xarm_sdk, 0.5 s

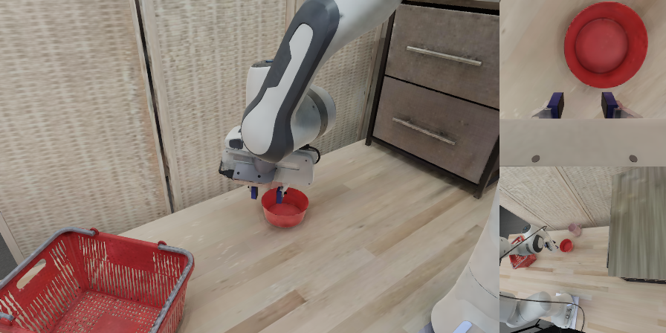R 431 127 100, 1 0 -100, -76 -65 0, 47. Camera -72 490 566, 72 -45 -53, -54 -84 -2
arm.set_servo_cartesian([430.9, 126.6, 99.7, -179.8, -0.4, -49.4])
arm.set_gripper_position(499)

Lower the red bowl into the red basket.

arm.set_servo_cartesian([458.3, 111.1, 98.3, -179.8, -0.3, -49.4])
arm.set_gripper_position(485)
